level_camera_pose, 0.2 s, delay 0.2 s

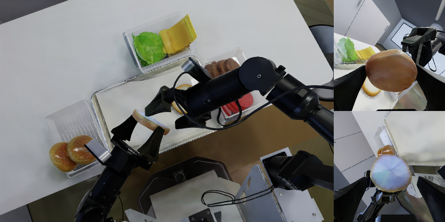R -6 545 83, -77 58 -27, 64 75 -19, 99. L -54 565 65, 52 -5 85, 65 -63 -43, 91. Camera 756, 0 98 17, 100 0 0
R499636271423558473564575481099 L487641266552495585565437457091

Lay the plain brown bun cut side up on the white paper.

R497638270416548475550586495100 L487641266552496585565437457079
